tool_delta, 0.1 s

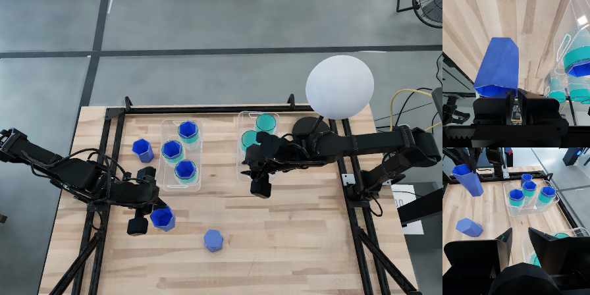R 66 792 313, -68 72 12, 15 -3 99, 27. L -177 821 204, 66 75 -5, 3 4 100, 3. Camera 1018, -1 90 43, 100 1 0

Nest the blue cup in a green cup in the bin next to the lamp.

R512494500505501493501 L477524513497500496497
